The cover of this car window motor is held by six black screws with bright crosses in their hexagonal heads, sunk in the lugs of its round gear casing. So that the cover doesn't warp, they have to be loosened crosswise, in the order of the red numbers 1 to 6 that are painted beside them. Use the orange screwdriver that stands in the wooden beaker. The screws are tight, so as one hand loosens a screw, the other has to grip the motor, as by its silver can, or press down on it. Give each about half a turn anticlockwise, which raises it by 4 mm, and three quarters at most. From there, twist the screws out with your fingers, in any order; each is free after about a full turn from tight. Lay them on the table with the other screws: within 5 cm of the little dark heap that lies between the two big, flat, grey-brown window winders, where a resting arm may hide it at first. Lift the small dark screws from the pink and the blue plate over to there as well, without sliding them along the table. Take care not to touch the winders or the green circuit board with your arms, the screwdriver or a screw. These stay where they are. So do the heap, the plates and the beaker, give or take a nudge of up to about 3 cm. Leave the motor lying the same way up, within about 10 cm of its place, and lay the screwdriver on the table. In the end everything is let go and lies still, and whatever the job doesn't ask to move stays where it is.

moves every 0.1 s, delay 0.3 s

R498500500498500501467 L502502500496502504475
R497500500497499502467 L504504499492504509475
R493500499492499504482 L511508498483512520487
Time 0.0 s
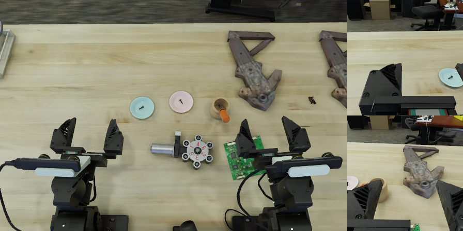C568 R561680323492509599600499509093 L444679322503506600600501497093

R489496499489499506500 L516506496477519528500
R485491499487499508500 L524506493474529532500
R487491499485501508500 L531513491471537532500
R489495499484503507500 L535518487473544527500
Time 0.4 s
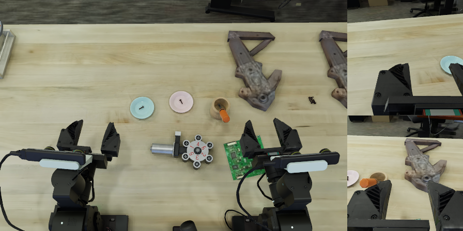C568 R559683323490516598599501510061 L445684322506521598599510492069

R490497499484504506500 L537520484474548521500
R490498500484505505500 L538517482479549512500
R491499500484506504500 L540512481483550505500
R491498500484506502500 L540508481488549497500
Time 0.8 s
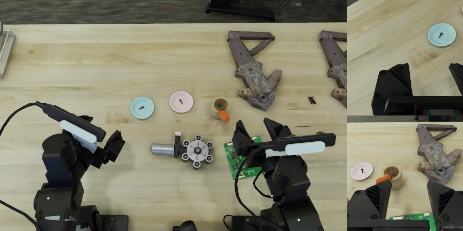C568 R552682323484532593599508514061 L452688321524556579585527455069

R492497500485506500500 L540504482491548491500
R492497500486506499500 L540500483495544484500
R491497499486506498500 L540498485496541479500
R491498499487506496500 L539497486498535474500
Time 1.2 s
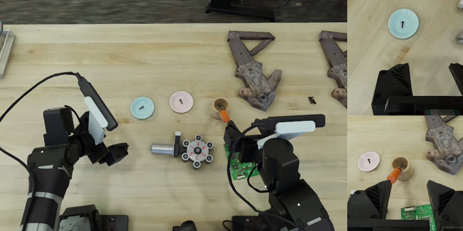C568 R547683323484549586599512512061 L461697318549574545554515417069

R491498498487506495500 L538496487500531471500
R493498498488507494500 L538496487501526469500
R494498497489507493500 L537496487502522467500
R496496498491507493500 L533495488502516469500
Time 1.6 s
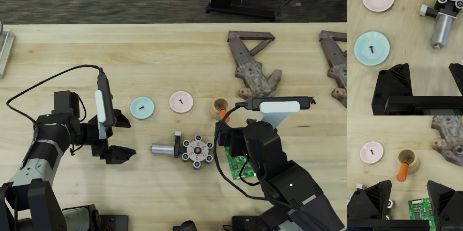C568 R541684323486563576599510509061 L470702316573567514519500402069

R498497498492506493500 L530494489502511471500
R502498498495506494500 L523489492502506477500
R504497498497505495500 L518486495501503481500
R505496498499505497500 L512484497500501486500
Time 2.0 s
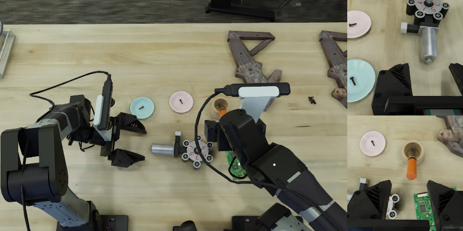C568 R536685323492573567600504507061 L479708312588547496497496400069

R506495500500504498500 L509484498498500490500
R505494501501503498500 L506485498496499492500
R505494501501503498500 L506486497495499493500
R505494501501503499500 L505487497494499494500
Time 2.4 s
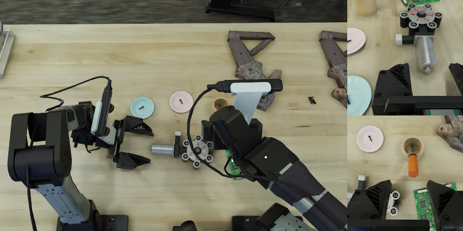C568 R535686322496577564600501505061 L483709311593536493492502400069

R503494501 L505488497494499494500
R502497501 L504490497494499495500
R502499500 L503493497495499497500
L502495497497500498500
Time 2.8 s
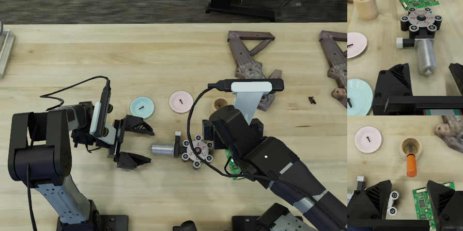C568 R536685322498577564600500503061 L483708311594533493492503400069

L501498498
hold
hold
hold
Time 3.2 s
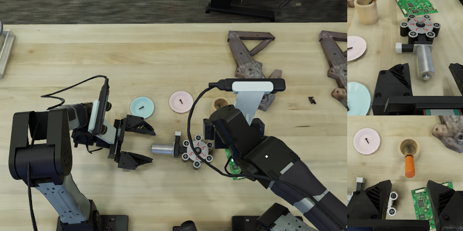C568 R536684323499577564600500502061 L484705311595529493493499400069

hold
R500504503500497500481 L501504501
R501509506500495500481 L503508502
R499519514500495500490 L508515502
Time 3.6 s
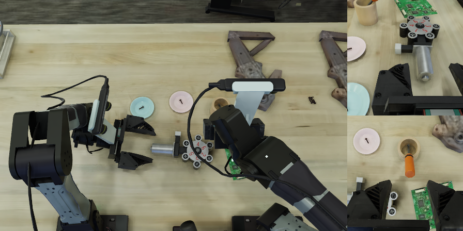C568 R536684323499577564600500502061 L485705310596529493493498400069

R497528521500495500500 L512521502
R493532524500495501500 L513523501
R491531526501495502500 L511523501
R490523524502495503500 L508519504
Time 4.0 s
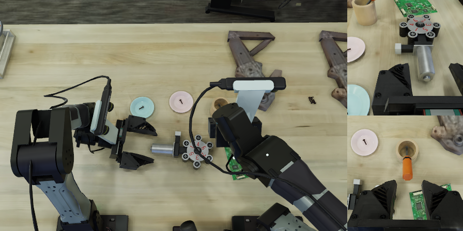C568 R538687325499576564600499502043 L486707310595529491491500400069

R490518522503496503500 L506515505
R490512517503496503500 L504511505
R492510512502496503500 L503508504
R494507507501497502500 L501505502
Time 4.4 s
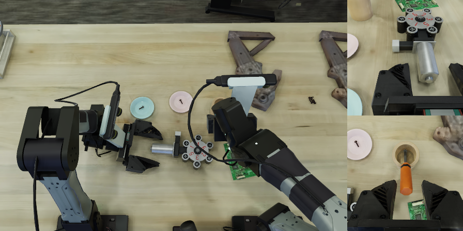C568 R538696331500578563600497503043 L490713310595530491490500400069

R495506503500497502500 L501503500
R496507501500497502500 L501502499
R496506500500497502500 L500502499
R497507500 L500502499
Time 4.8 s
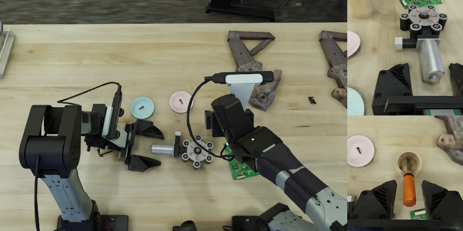C568 R536698335499576565600498504043 L490715311595530492491501400069

R497506499
R498505500
R498502500
hold
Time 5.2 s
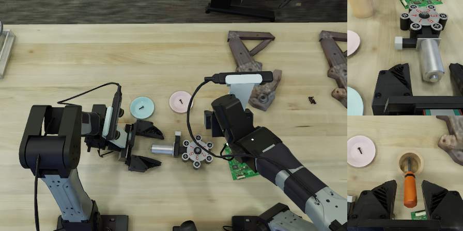C568 R536698335497576565600499505043 L490716311595530492492500400069

hold
hold
hold
hold
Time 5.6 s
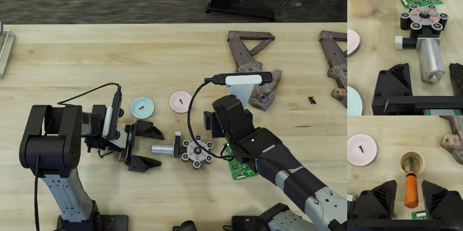C568 R535699335495576565600500507043 L490716311595529493492500400069

R501500500
R502499501500501499500
R502499501
R503499502
R503499502500502499460
R502499502500502499460
R501499501500501499478
R501499501500501499481
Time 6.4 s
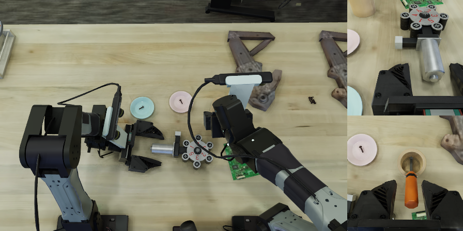C568 R536699335495576565600500507032 L490716311595529492492499400069

R501499501500501499481
R501499501500501499481
R501499501
R502499501
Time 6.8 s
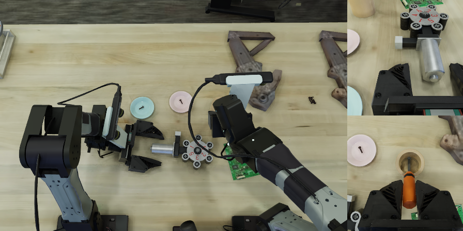C568 R536699335496576565600500507020 L490716311595529492492499400069

R502499500 L500500500500500500460
L500500500500500500460
L500500500500500500460
L500500500500500500470
L500500500500500500473
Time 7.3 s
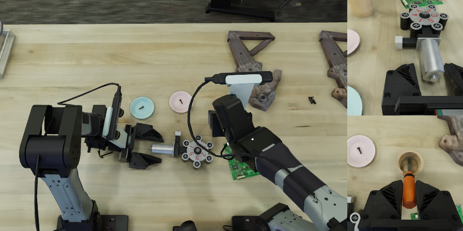C568 R536699335497576565600499506020 L490716311595529492492499400040

L500500500500500500473
L500500500500500500473
R499495499
R499491497
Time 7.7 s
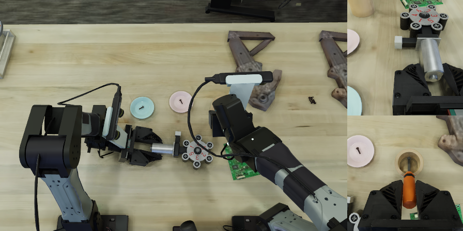C568 R537699335497576565600499505020 L490716310595529492492499400029

R499480493
R500469490
R499460488
R499456488
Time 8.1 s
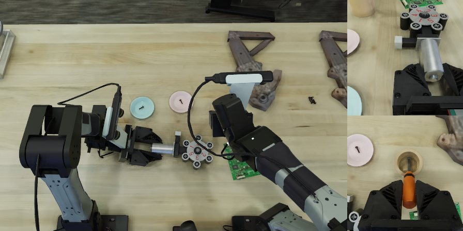C568 R537699335498577564600498505020 L490716310595529492492499400029

R497464487498492494490
R496472485494484487490
R489482480489468475490
R483492475485455466490
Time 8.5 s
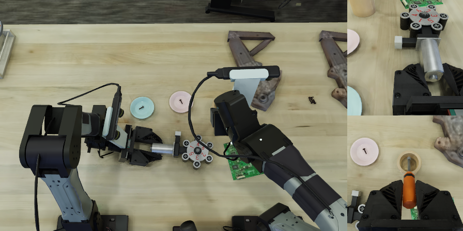C568 R536687332497576565600499505020 L490716310595529492492499400029

R478501468482443460490
R477504464480436458490
R477504461480430460490
R477503460479427463490
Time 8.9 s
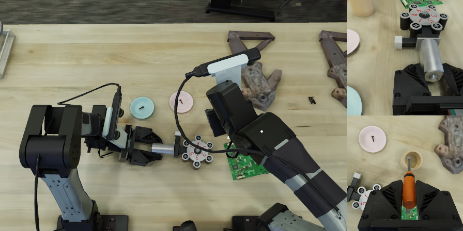C568 R532678329497581558592480533020 L490716310595529492492499400029

R478503459478424467490
R478503459477423469490
R478504459477421474490
R478505458476419477490
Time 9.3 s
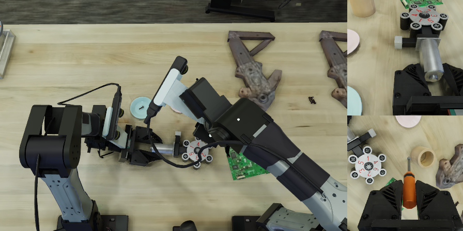C568 R523677320498591542540462583020 L490716310595529492492499400029

R483507462476421482490
R486508466476422486490
R493516472478434490490
R496522477481444494490
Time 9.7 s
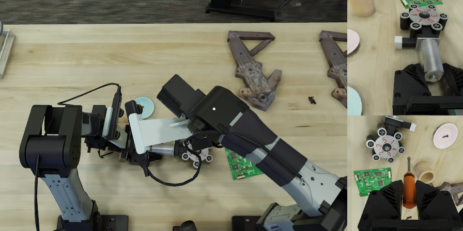C568 R515676313500597524465477591020 L490716310595529492492499400029

R500524480485461496490
R501526483487474498490
R501522485490485499490
R500518487492491500490
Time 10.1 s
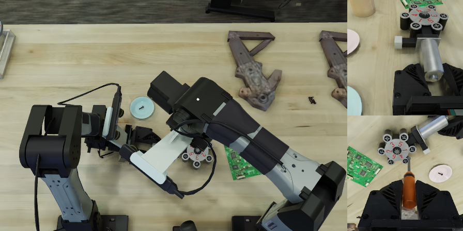C568 R511679309500600510417495556020 L490716310595529492492499400029

R499513488493494500490
R500510488493496500490
R500509488493497500490
R501509487493497500490
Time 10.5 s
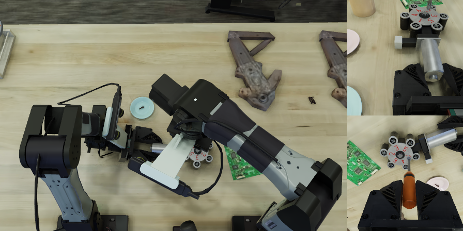C568 R511683308501600506410499543020 L490716310595529492492499400029

R501509487493498500490
R502509487493498500490
R502507489494498500490
R501504492495499500490
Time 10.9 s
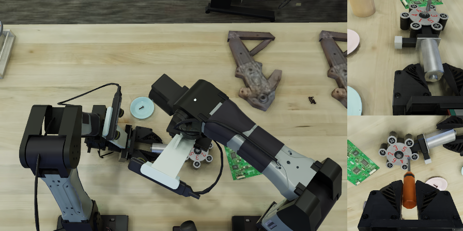C568 R511684308501600506409498542020 L490716310595529492492499400029

R501501495497499500490
R502501497
R503501498
R503500499
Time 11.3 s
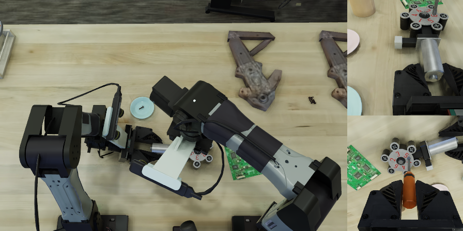C568 R511686305500600501409499541020 L490716310595529492492499400029

R502500499
hold
hold
hold
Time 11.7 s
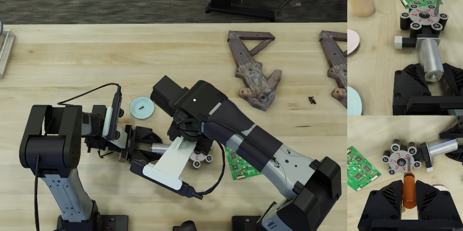C568 R511686305500600500408500540020 L490716310595529492492499400029

hold
R499499504501507500490
R498498507501514499490
R495496515500532499490
R492493524501548499490
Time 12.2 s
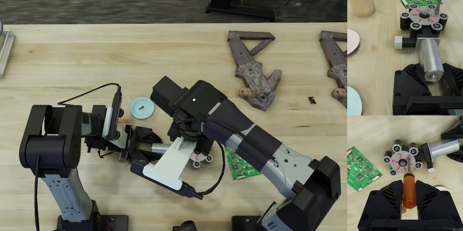C568 R511686305501600499408501540020 L490716310595529492492499400029

R491493528502564499490
R493494525502573499490
R497496516501578498490
R499496510501581498490
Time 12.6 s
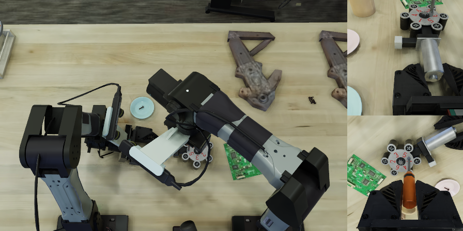C568 R509686309502600498424503565020 L490716310595529492492499400029

R499499504501583497490
R498501502502584497490
R498503501503585498490
R497504502504585498490
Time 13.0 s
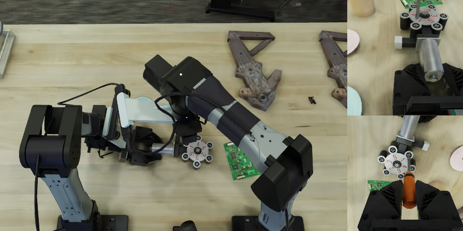C568 R508686315503600496486504599020 L490716310595529492492499400029

R498504503504585498490
R497504503504584499490
R496503504504575500490
R496502505505567500490
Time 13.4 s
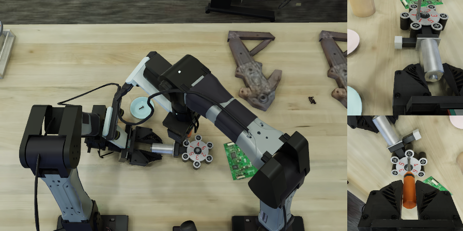C568 R509687314505600495560502580020 L490716310595529492492499400029

R495499506505550501490
R495497507505537502490
R496496508506523503490
R497496508506514503490
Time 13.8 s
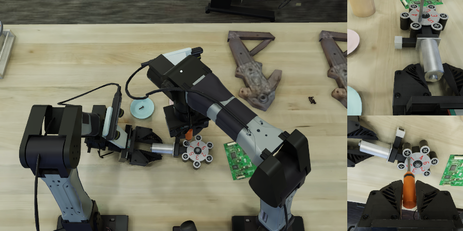C568 R509689313505600492597497523020 L490716310595529492492499400029

R497495507505508503490
R497495507505505503490
R497495507505503503490
R497495507505503503490
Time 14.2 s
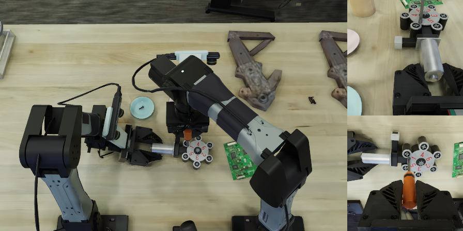C568 R509690313504600491600496500020 L490716310595529492492499400029

R497495507505502503490
R497495506504501502490
R499496504503500501490
R501497502
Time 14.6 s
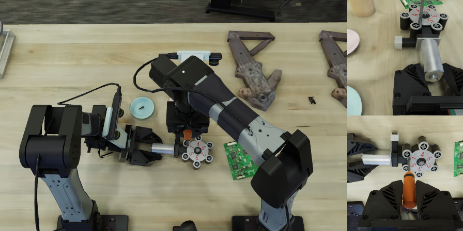C568 R509690313502600492600497497020 L490716310595529492492499400029

R501498501
R502498500
hold
hold
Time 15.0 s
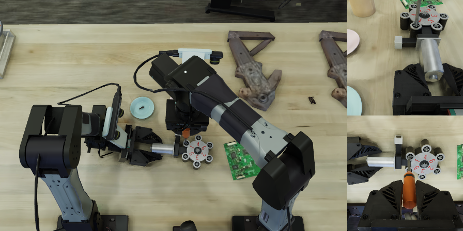C568 R508689315500600495600500496020 L490716310595529492492499400029

hold
hold
hold
hold
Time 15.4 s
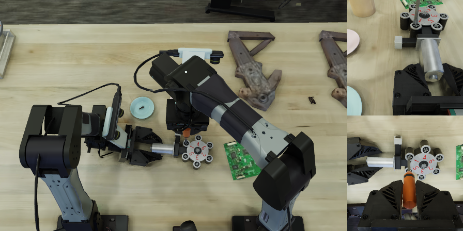C568 R508689315500600496600499496020 L490716310595529492492499400029

R500500499
R500500498
hold
hold
R500501498
R500501498
R500501498
R500502499
R500502499
R500502499
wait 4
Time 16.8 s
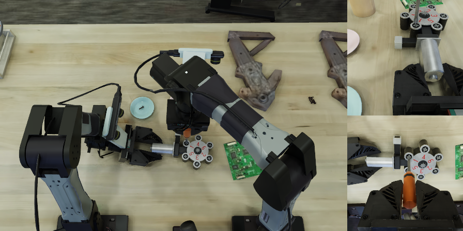C568 R509689315501600496600499496020 L490716310595529492492499400029

R499501500
hold
R499501499
R498501499
R498501499
R498501500
R498501501
R498500501
R497500501
R498500501
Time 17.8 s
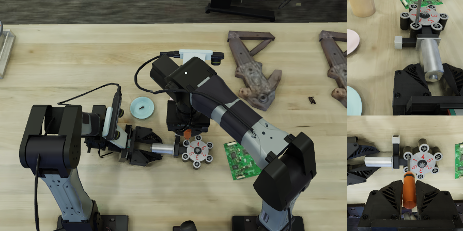C568 R509689314502600495600498496020 L490716310595529492492499400029

R498500501
R498499501
R498499500
hold
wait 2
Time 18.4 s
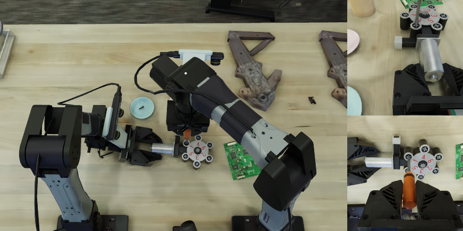C568 R509690314501600495600499496020 L490716310595529492492499400029

hold
hold
R500499501
R501500501
R501500502
R501500502
R501500502
R502501502
R502501502
R501501502
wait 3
R500501500
R500502500
hold
hold
R501502499
R501502499
R501502499
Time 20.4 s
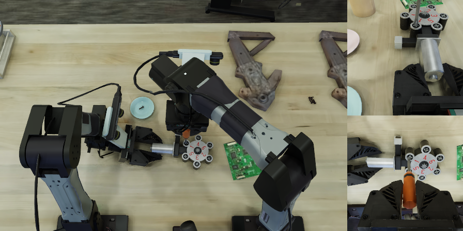C568 R508689315501600496600499496020 L490716310595529492492499400029

hold
hold
hold
hold
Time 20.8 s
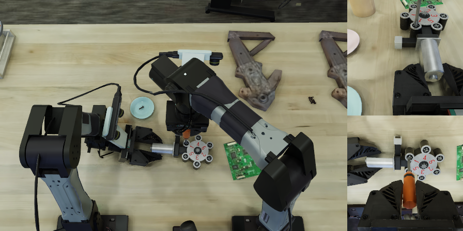C568 R508690314501600496600499496020 L490716310595529492492499400029

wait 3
R505501498500484500490
R508500497499469500490
R508500497499457500490
R507500498499452500490
R505499498499482499490
R505499498499514498490
R505499497500540498490
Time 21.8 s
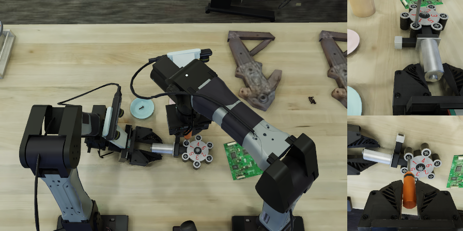C568 R509690314500600496597501523020 L490716310595529492492499400029

R505499497500555498490
R505499498499525498490
R505499498499492498490
R505498498499464498490
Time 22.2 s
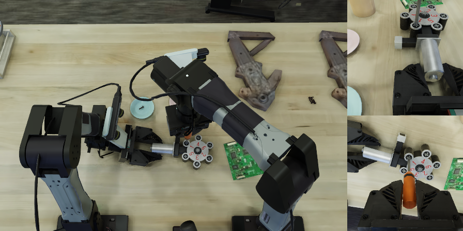C568 R509690314500600497599501517020 L490716310595529492492499400029

R505498498499448498490
R505499499499477498490
R506499499499510497490
R505499499499537496490
